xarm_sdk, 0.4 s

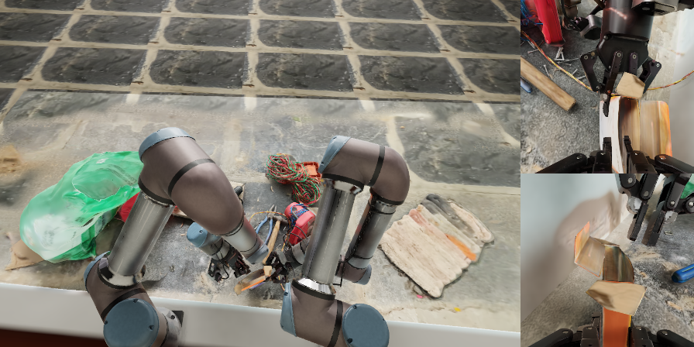R 243 -52 91, -29 71 -64, 93 37 0, 27. L 246 25 164, -13 -50 -86, -92 -26 29, 14. Camera -93 -15 1308, 57 -1 -82, 1 -100 2
right.set_servo_cartesian([243.0, -52.3, 91.0, -179.8, -50.0, 111.7])
right.set_gripper_position(260)
left.set_servo_cartesian([246.0, 24.6, 163.6, 161.1, -25.3, -65.8])
left.set_gripper_position(136)

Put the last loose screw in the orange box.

right.set_servo_cartesian([243.0, -52.4, 90.9, -179.8, -50.0, 111.7])
right.set_gripper_position(0)
left.set_servo_cartesian([257.8, 32.7, 171.8, 161.2, -25.2, -65.8])
left.set_gripper_position(139)
